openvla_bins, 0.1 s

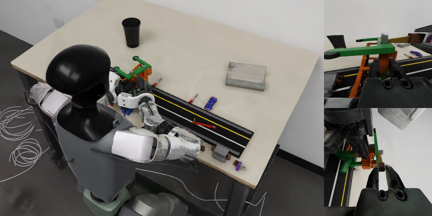R -77 -97 1171, -24 -72 65, 2 -68 -74, 13. L -108 -101 1234, 73 -50 47, 69 52 -50, 18. Camera 923, 0 -68 -73

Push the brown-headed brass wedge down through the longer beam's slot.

128 128 128 128 128 128 0 129 128 128 128 129 129 0
